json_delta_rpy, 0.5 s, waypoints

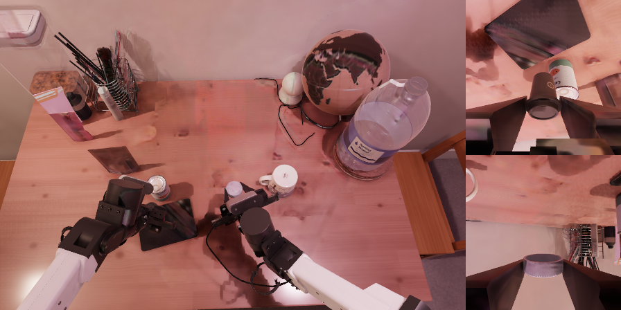R 400 -9 140, 84 34 -43, -38 92 -1, 41. L 347 194 155, 44 -13 -89, 29 96 1, 35. Camera 150 6 865, 43 -2 -90, -2 -100 1

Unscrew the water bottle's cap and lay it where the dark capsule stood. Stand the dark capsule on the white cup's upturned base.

{"right": {"position": {"x": -1.0, "y": 10.7, "z": -59.1}, "rotation": {"roll": 1.0, "pitch": -0.8, "yaw": -1.3}, "grip": 0.00}, "left": {"position": {"x": 3.6, "y": -0.1, "z": 5.5}, "rotation": {"roll": -0.5, "pitch": -1.4, "yaw": 0.0}, "grip": 0.00}}
